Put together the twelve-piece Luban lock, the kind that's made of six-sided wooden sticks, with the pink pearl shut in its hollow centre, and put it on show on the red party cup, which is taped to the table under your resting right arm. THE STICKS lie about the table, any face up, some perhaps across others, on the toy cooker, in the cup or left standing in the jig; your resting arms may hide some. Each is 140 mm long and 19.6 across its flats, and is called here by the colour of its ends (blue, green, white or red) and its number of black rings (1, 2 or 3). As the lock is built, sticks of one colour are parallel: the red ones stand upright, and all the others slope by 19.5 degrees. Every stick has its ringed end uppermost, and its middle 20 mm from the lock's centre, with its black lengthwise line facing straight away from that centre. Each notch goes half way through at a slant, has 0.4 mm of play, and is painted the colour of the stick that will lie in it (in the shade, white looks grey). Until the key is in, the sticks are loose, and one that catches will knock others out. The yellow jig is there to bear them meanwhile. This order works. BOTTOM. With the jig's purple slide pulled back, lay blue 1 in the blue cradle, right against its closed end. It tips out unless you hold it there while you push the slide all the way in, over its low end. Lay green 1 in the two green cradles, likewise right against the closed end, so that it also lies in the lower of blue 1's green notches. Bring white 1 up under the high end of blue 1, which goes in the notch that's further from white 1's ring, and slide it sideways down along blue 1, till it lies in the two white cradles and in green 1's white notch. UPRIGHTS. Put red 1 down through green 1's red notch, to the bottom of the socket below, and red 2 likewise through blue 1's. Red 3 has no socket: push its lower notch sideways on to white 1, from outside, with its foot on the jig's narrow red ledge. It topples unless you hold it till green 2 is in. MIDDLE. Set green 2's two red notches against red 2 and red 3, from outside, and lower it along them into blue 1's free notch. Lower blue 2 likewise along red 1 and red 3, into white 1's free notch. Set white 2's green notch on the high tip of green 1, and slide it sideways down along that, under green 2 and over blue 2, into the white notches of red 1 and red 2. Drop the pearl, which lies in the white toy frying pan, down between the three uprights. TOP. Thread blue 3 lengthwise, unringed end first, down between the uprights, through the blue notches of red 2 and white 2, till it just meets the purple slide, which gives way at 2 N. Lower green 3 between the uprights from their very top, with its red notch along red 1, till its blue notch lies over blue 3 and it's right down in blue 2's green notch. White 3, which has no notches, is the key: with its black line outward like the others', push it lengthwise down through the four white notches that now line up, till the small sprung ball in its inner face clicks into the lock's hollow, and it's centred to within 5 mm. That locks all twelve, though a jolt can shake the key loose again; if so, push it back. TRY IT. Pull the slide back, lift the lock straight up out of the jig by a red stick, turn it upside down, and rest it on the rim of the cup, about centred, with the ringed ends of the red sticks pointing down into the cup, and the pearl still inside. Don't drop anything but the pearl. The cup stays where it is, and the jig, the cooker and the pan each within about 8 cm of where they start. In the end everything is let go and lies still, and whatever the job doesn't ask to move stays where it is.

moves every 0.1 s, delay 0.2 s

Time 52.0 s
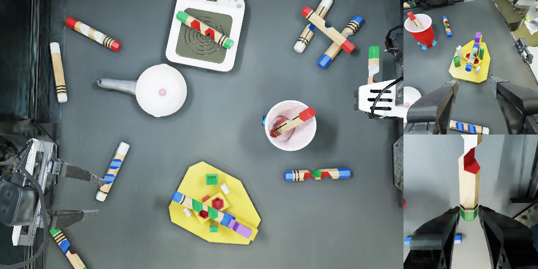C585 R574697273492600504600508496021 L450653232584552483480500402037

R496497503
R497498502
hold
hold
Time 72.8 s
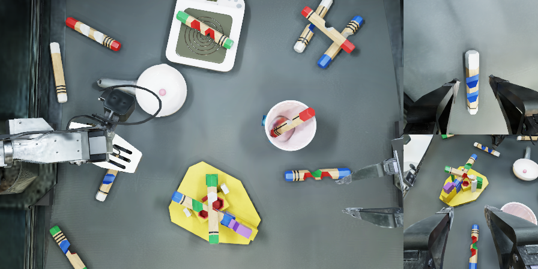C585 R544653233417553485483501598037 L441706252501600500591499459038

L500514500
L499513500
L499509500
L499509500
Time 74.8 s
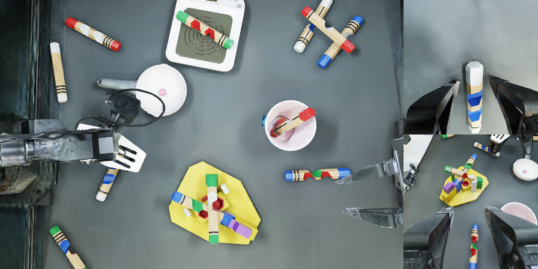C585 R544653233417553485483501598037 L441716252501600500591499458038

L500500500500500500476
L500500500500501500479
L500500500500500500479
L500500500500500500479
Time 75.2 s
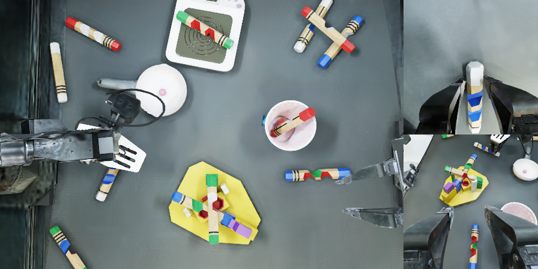C585 R544653233417553485483501598037 L441716252501600500591499458022

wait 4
R498499498 L503497501500500499490
R496498497499499500500 L506493501500500497490
R490498495497503499500 L506484500
R486498496495507499500 L506475500500499497490
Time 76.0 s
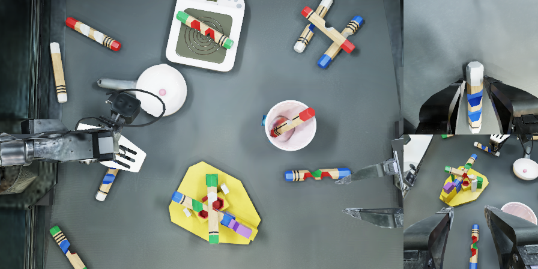C585 R544654233417554485483501598037 L441716252501600500591499457022

R482498495496509498500 L510468501499496498490
R480498497496511498500 L514464500499494497490
R477497498496513499500 L520464502498489497490
R476497499496514498500 L523465502496486497490
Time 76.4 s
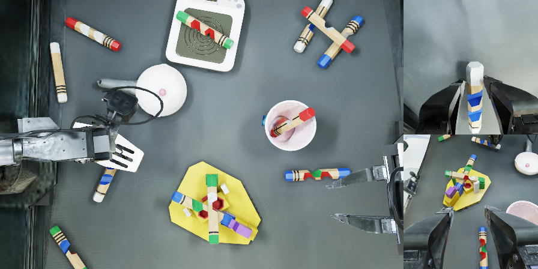C585 R539654231417555488493510599037 L441709252501600499591499459022

R473496499495515498500 L526468503496484497490
R472496499494516498500 L527469503496484497490
R471496499494517498500 L528469502496484497490
R471496499494517498500 L528469502495483497490
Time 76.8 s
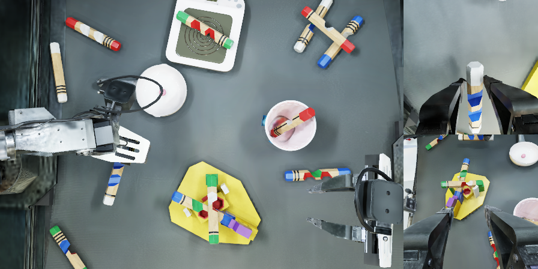C585 R530654230419558499513520597037 L447699253502600495597497475022

R472496499494518498500 L528468502495484497490
R472495499494518498500 L527468503496484497490
R471494500493518498500 L528468503496484497490
R471494502493518498500 L528468502496484497490
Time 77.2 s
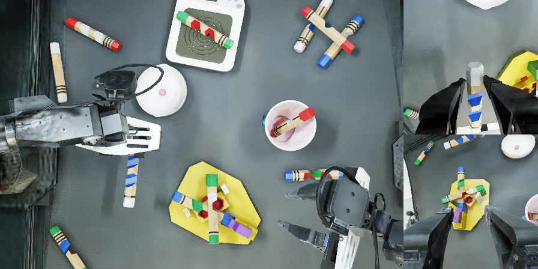C585 R520655228423562511536529589037 L455689254506599491600494496022

R472494504493519498500 L528468503496484496490
R472493505492520498500 L528467503496483496490
R472492505492520498500 L528467503496483496490
R472493505492520498500 L527467502496484496490
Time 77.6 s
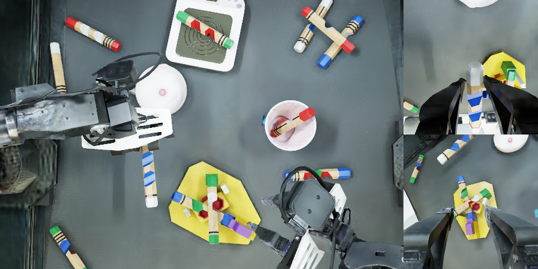C585 R509654227429567521556535575037 L464680255510599487598492516022

R473492506492520498500 L519476502497490497490
R473492505492520498500 L511486501499496498490
R473490506491520499500 L506491501
R474491505491520499500 L505492500
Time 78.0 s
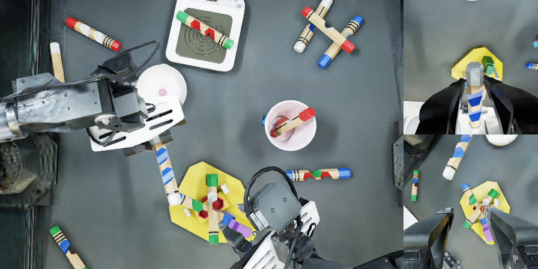C585 R499655226438573529573539556037 L470673255514598485594492532022

R473491507491519499500 L504493500
R474493507492517499500 L505493500
R482492508495513499500 L503495500
R488495511498508500500 L502496500
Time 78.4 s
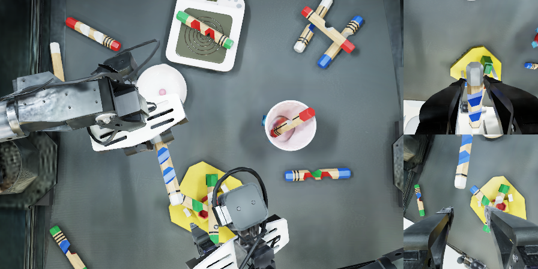C585 R489655224448578534585542533037 L471672256514598485594491533022

R491498512499505501500 L501498499
R493499513499504502500
R494498513499503502500
R495496511
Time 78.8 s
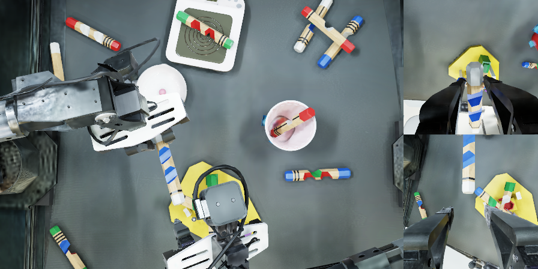C585 R484658225453581535588541524037 L471671256515598485594490533022

R496494511
R495494511500502502500
R497493510500502502500
R500489510
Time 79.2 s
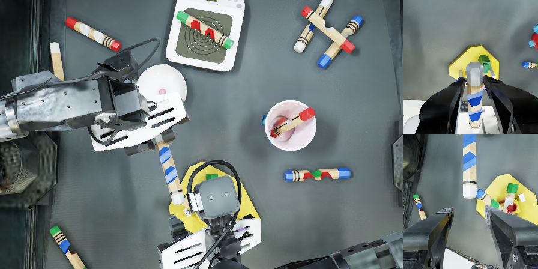C585 R482661226453581535588541523037 L471671256515598485594490533022

R503487510
R503486510
R503486510
R503486509
R503486509
R503486510
R503487508
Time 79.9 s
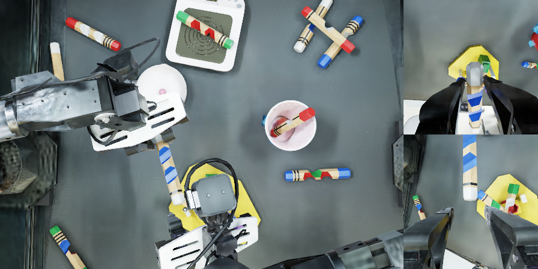C585 R481661227454581535589541522037 L471671256515598485594490533022

R503490505
R502495502
R501498502
hold
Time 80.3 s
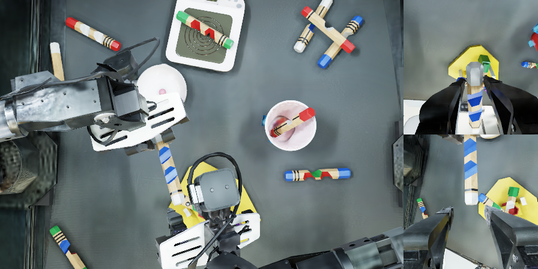C585 R481658229452580535588543521037 L471671256515598485594490533022

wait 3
R501502500
R501502499
R499508503501499499500
R497513506
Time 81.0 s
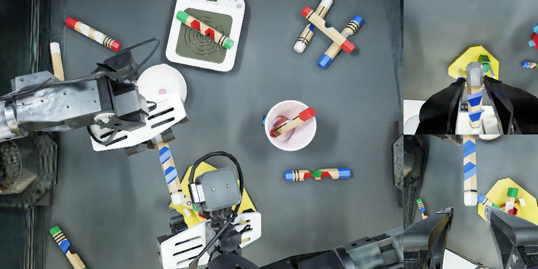C585 R482658229453580536588543521037 L471671256515598485594490533022

R497512506
R495512506501500499500
R494512503
R495513502
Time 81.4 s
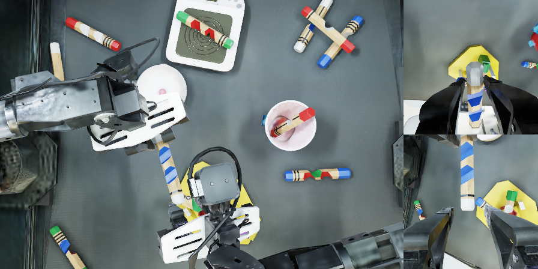C585 R481661231453580536588542521037 L471671256515598485594490533022

R495515502
R494516502
R494518503
R495516502
